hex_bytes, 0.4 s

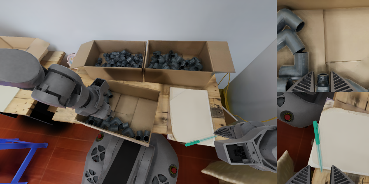R 244 460 58, 1 98 21, -10 -20 97, 34. L -183 546 191, 4 99 13, 95 0 -32, 26. Base. Camera 571, -7 87 49, 100 8 0

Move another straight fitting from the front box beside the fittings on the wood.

800800800800800800B618078018028017FF808EA8800800800
